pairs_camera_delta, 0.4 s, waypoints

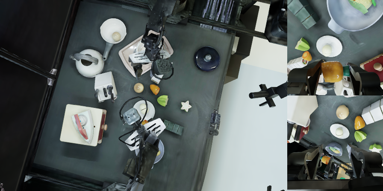R 6 -73 933, -14 72 68, 90 -20 40, 53. L 1 123 937, -9 -21 97, -82 57 4, 47. Camera 1082, 0 -10 -99

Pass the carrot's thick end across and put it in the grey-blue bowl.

R: position x=+4 y=+0 z=+12 rotation rx=+2.2 ry=+3.8 rz=+16.7 grip=+1 | L: position x=+0 y=+67 z=+20 rotation rx=-11.5 ry=+1.7 rz=-13.7 grip=-43
